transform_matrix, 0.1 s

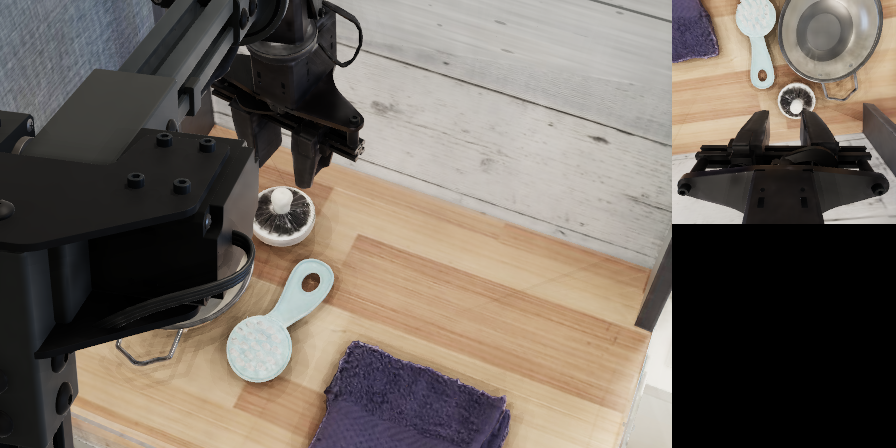R 367 90 98, -1 -2 -100, 15 99 -2, 28. Camera -9 -109 599, 54 24 -80, 41 -91 0
matrix: -0.989 0.149 -0.012 0.367 0.149 0.989 -0.023 0.090 0.009 -0.025 -1.000 0.098; gripper: 0.028

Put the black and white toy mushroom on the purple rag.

matrix: -0.990 0.142 -0.016 0.372 0.142 0.990 -0.011 0.098 0.015 -0.013 -1.000 0.068
